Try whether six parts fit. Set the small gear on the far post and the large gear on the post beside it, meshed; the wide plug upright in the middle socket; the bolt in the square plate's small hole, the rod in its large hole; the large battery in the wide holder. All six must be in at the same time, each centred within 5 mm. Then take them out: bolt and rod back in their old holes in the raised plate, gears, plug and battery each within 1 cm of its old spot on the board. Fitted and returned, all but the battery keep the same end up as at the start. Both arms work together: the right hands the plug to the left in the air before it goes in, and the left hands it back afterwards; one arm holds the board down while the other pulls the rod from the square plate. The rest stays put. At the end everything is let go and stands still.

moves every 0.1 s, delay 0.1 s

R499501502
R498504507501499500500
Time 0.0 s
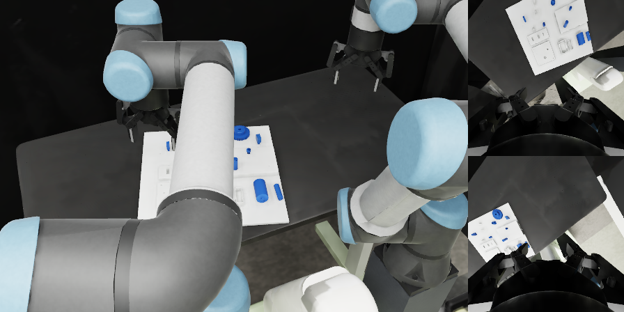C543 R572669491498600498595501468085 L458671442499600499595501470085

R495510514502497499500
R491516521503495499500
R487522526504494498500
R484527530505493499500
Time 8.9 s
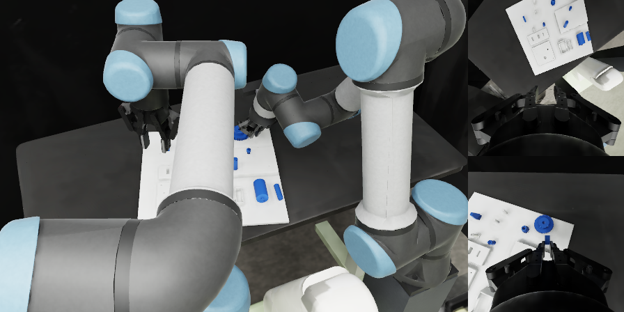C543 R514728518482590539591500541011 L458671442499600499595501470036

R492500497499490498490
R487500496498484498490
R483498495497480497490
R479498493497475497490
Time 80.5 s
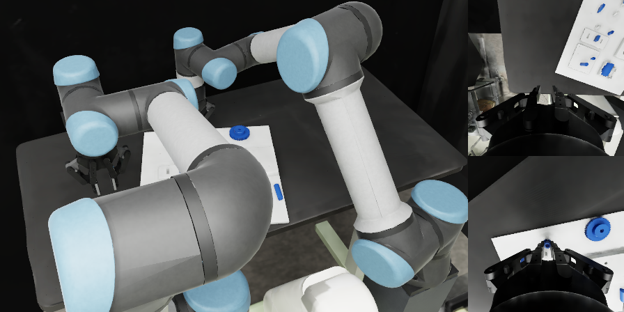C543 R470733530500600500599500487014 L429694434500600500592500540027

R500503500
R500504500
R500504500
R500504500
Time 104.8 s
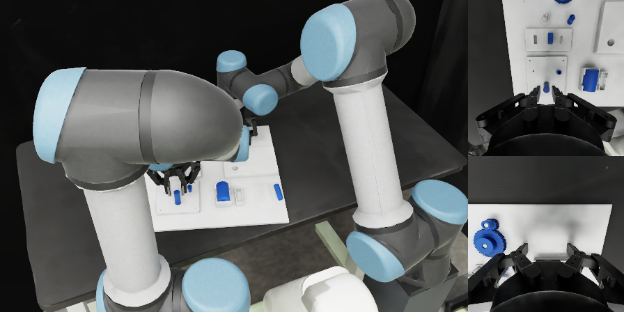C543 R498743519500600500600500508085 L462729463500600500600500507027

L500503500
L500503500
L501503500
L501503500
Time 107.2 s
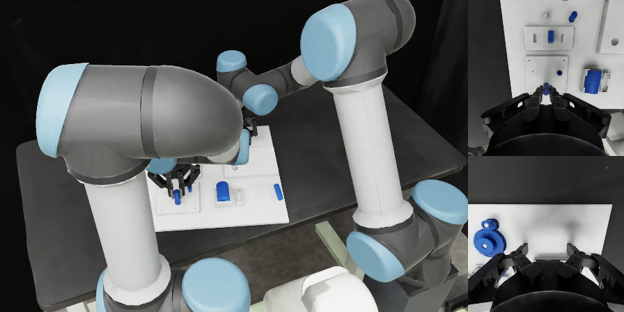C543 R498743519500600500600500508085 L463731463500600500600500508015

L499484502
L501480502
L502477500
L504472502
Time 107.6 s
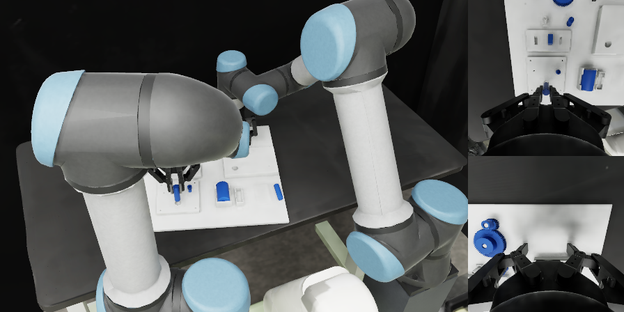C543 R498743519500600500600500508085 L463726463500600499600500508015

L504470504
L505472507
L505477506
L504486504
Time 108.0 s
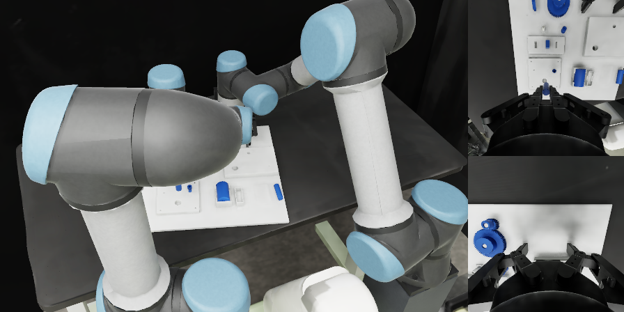C543 R498743519500600500600500508085 L464717464500600500600500508015

L502493502
L500497501
L500497501
L500497501
L500498501
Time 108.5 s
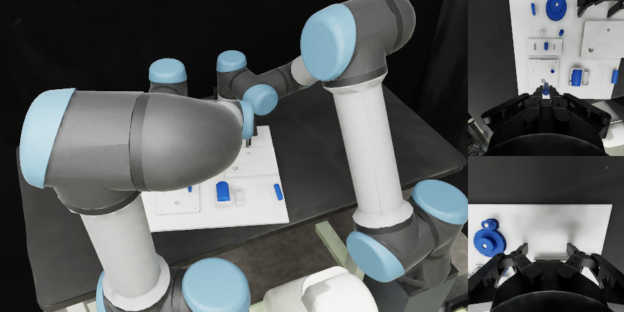C543 R498743519500600500600500508085 L465715465500600500600500508015

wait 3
R500500500
R500499500
R499496501
R499493501
R499488501
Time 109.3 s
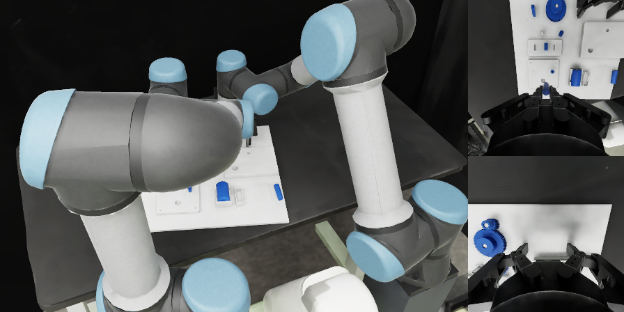C543 R498743519500600500600500508085 L465714465500600500600500508015

R499485501
R502481503500498502460
R505479505499495503460
R509480510498491505460
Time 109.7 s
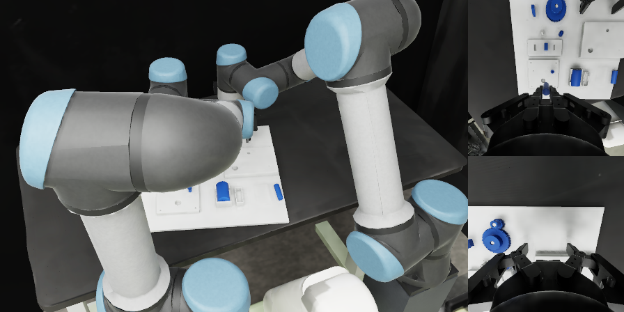C543 R498738520499600500600501509077 L465714465500600500600500508015

R510482513497488505466
R507489510498492504480
R503494505500496502491
R500498501
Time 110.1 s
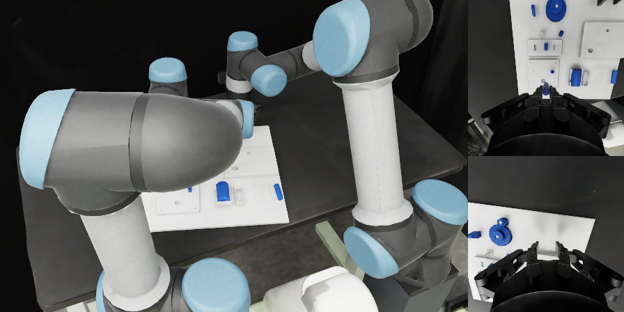C543 R501733523495600496598506520036 L465714465500600500600500508015

R500498501
R500498500
hold
hold
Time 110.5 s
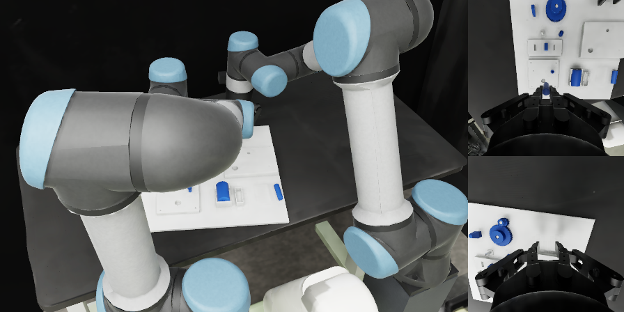C543 R501732523494600497598506520036 L465714465500600500600500508015

hold
hold
R501499502499499500500
R503496505498496501500
R506492510497492502500
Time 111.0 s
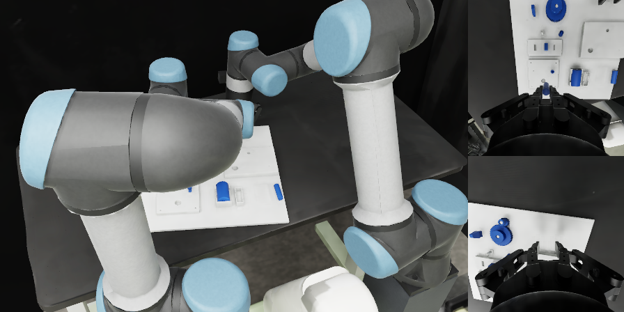C543 R501732524494600496598507521036 L465714465500600500600500508015

R509488515495487504500
R512484519495484506500
R514481522494481508500
R516479523495480509500
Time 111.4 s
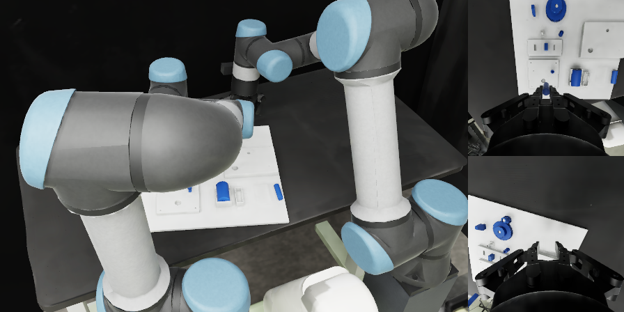C543 R505728529490599489592513536036 L465714465500600500600500508015

R516476524495480510500
R517476522496482511500
R516477520497484511500
R514480517499486509500
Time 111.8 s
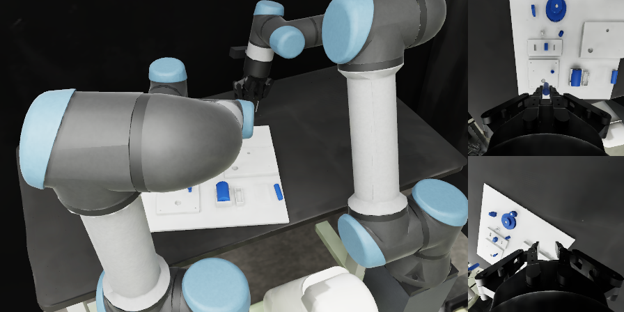C543 R511719537481596480579527556036 L465714465500600500600500508015

R511483514500489507500
R507489509500493505500
R503494505500497503500
R501498502
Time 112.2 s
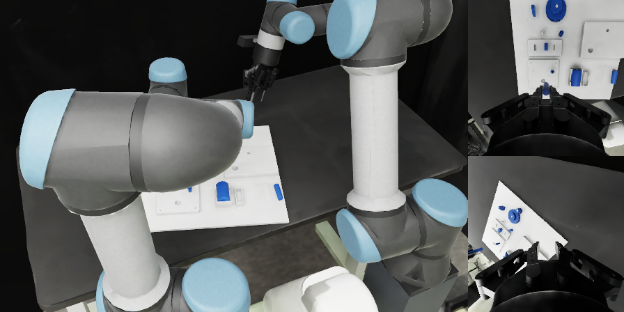C543 R515714541476594476568534565036 L465714465500600500600500508015

hold
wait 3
L508502510499500500490
L530508535497500500490
L561518562495501500490
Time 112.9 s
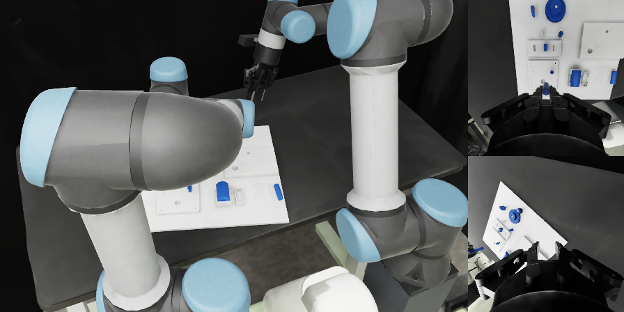C543 R515714541475594476568534565036 L467714467500600500600500508015

L586530575494501500490
L590535567494500500490
L569530545495500500490
L535517520
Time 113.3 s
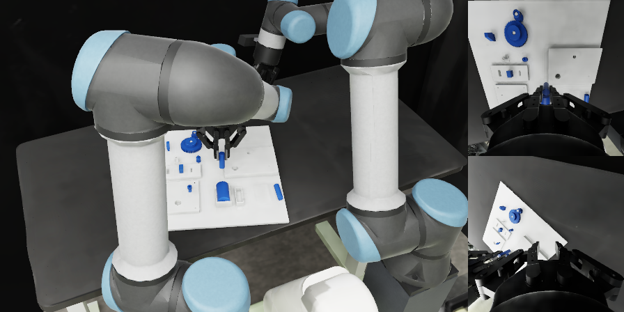C543 R515714541475594476568534565036 L495724491500600493600501508015

L510506504
L501502499
L500502499
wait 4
L500503499
L501504500
L501505500
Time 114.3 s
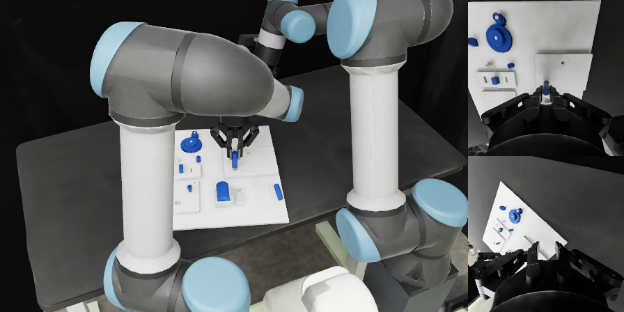C543 R515714541475594476568534565036 L500727494500600491600501507015

L500504500
L500503500
L500503500
L500503499
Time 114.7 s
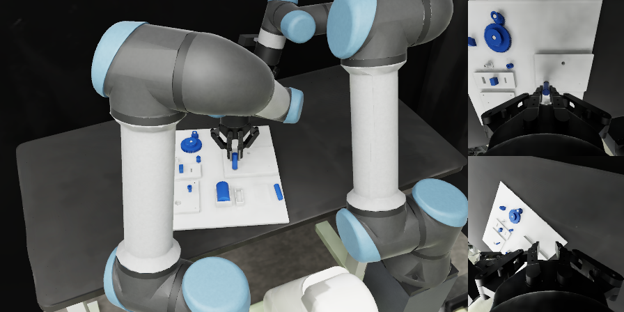C543 R515714541475594476568534565036 L500728494500600491600501507015

L500503499
L500502500
L500502501
L500502501
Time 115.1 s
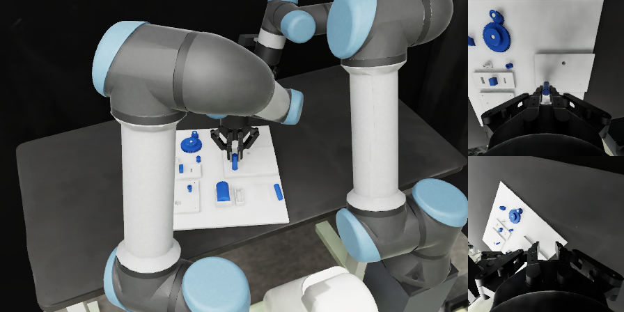C543 R515714541475594476568534565036 L500729494500600491600501507015

L500502501
L500503500501500501490
L500503500
L500503499503500500490
L500502499504500500490
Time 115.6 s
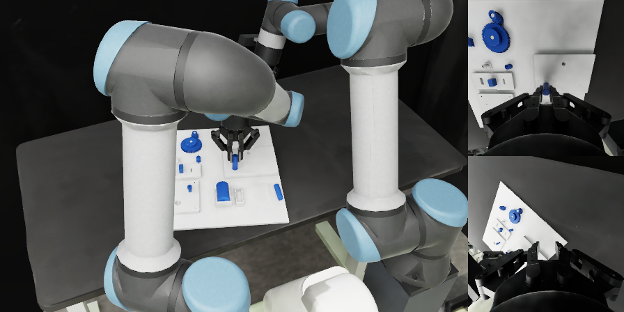C543 R515714541475594476568534565036 L500730494499600492600501507015

L500502499505500500490
L500501500503500500490
L500500499503500499490
L500500499
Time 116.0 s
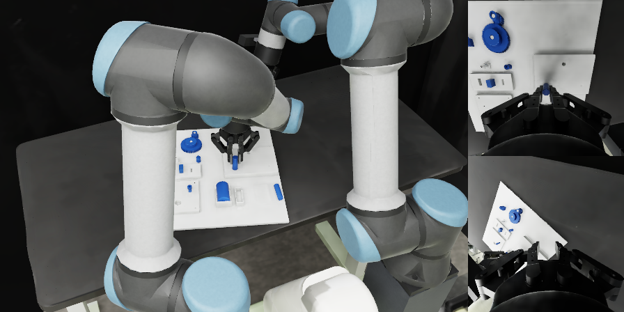C543 R515714541475594476568534565036 L500731494500600497600501507015

L500501499503500500490
hold
L500501500
L500501500
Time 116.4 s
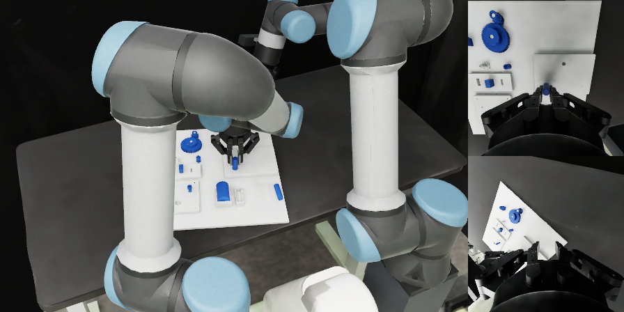C543 R515714541475594476568534565036 L500731493500600499600500508015

hold
hold
hold
hold
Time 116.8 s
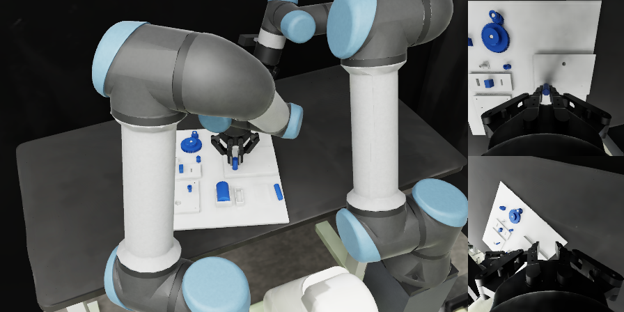C543 R515714541475594476568534565036 L500732493500600499600500508015

hold
L500500500501500500516
L500500500501500500516
L500498501500500500516
L500497501500500500510
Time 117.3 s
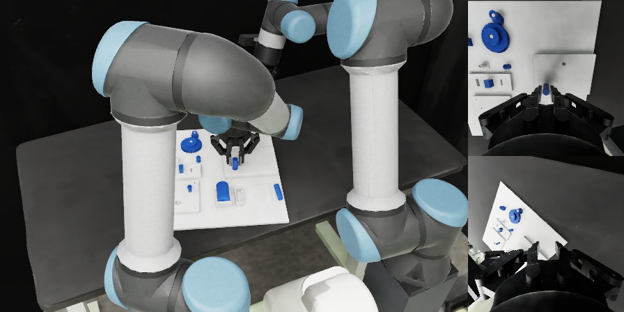C543 R515714541475594476568534565036 L500732493500600500600500508026

L500495501
L500495501
L500492501
L500490502
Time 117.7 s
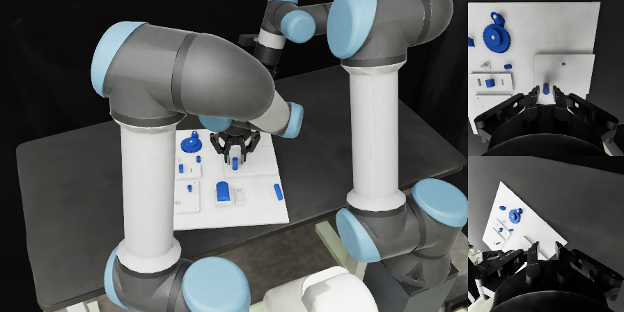C543 R515714541475594476568534565036 L500731493500600500600500507031

L500486502
L500484503
L496481501499500500500
L492479500498500499500
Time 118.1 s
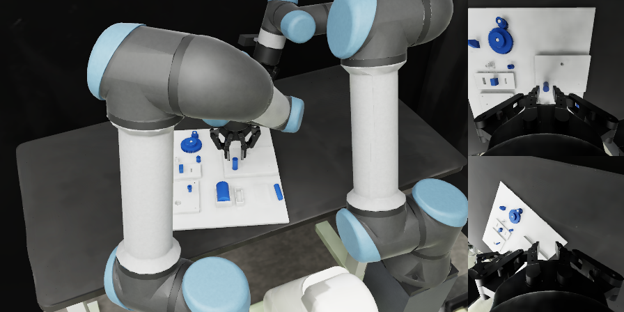C543 R515714541475594476568534565036 L500727494500600499600500507031

L486479501496500499500
L483481502495500499500
L488488503496500500500
L495494502
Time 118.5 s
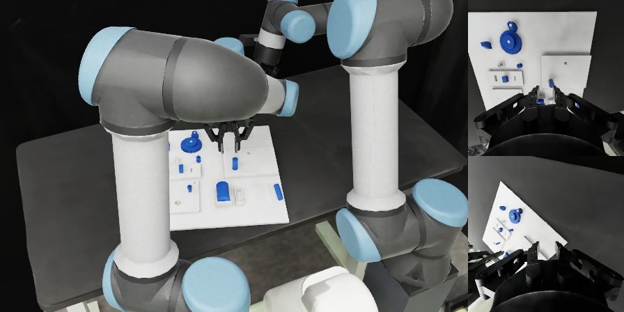C543 R515714541475594476568534565036 L496720494500600494600500507031

hold
hold
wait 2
L493503502498500500500
L475510507492500501500
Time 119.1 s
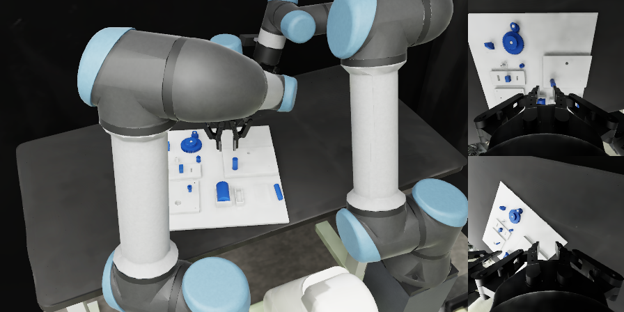C543 R515714541475594476568534565036 L495719494500600493600501507031

L452518512483500501500
L433525513477500500500
L427527508475499497500
L433524503478499496500
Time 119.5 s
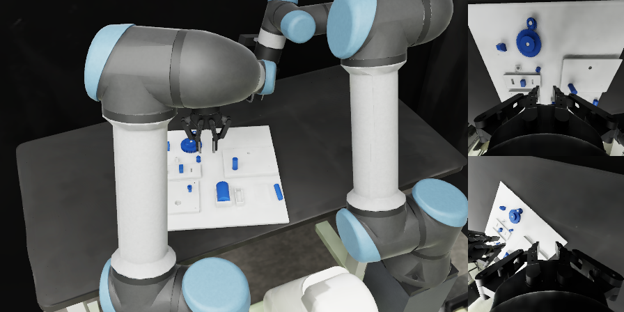C543 R515714541475594476568534565036 L477726498499596473600503507031

L453516499484499496500
L478508499493500498500
L494503499
hold
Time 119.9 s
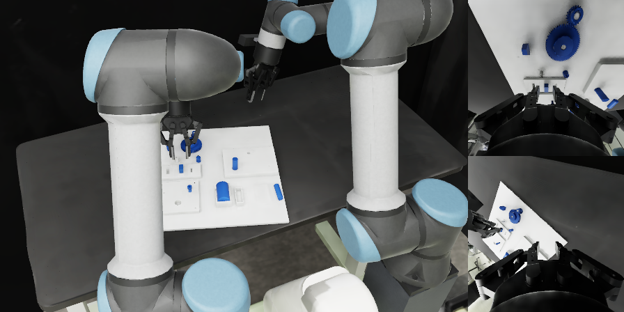C543 R515714541475594476568534565036 L462731498503590456600500508031

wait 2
L500502499
L500504498
L500505498
L500505497
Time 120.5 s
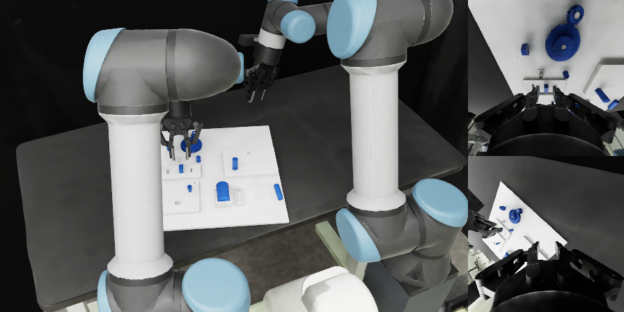C543 R515714541475594476568534565036 L462732498503590456600500508031

L500505498
L500505497
L500504498
L500504498
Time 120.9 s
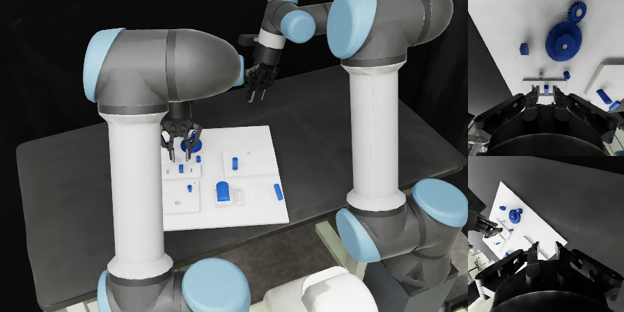C543 R515714541475594476568534565036 L462733497503590456600500508031

L501504498
L501504498
L500504498
L500503498
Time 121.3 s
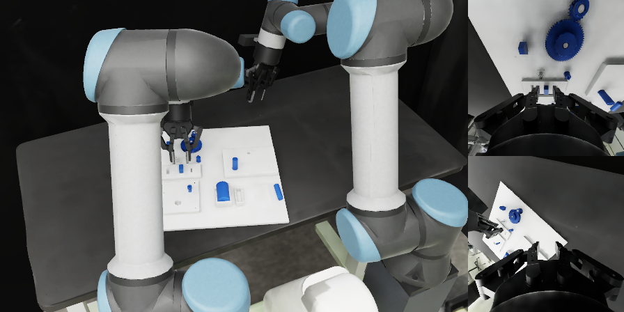C543 R515714541475594476568534565036 L462734497503590457600500508031

L500504498
L501504498
L501504499
L501504498
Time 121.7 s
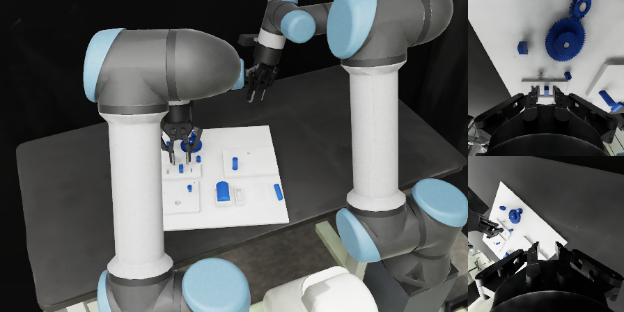C543 R515714541475594476568534565036 L462735496503590457600500508031

L500504498
L500504498
L500503499
L501502499
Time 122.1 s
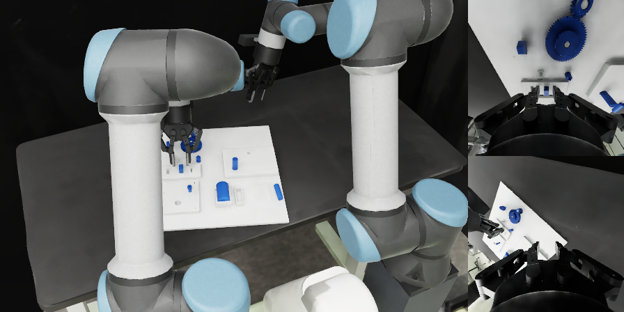C543 R515714541475594476568534565036 L462735496503590457600500507031

hold
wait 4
L500501500500500500470
L500500500500500500470
L500500500500500500470
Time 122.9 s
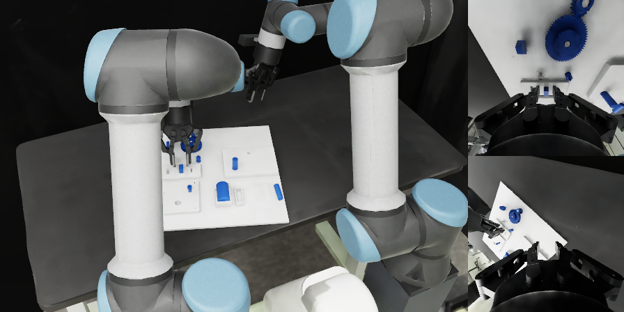C543 R515714541475594476568534565036 L462736496503590456600500507023

L500500500500500500484
L500500500500500500490
L500500500500500500490
L500500500500500500490
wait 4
L500499500
L500498500
L500496500
L500495501
L500492501
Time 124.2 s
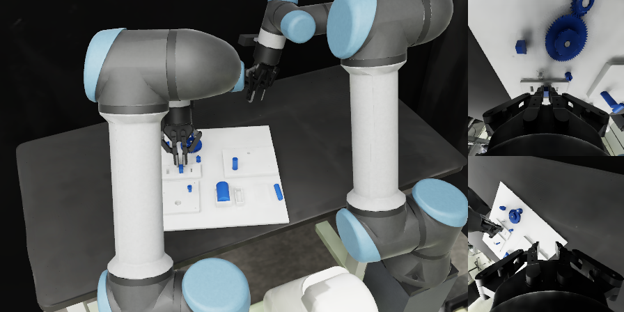C543 R515714541475594476568534565036 L462736496503590456600500507010

L500489502
L500485502
L499483503
L503480503501495500490
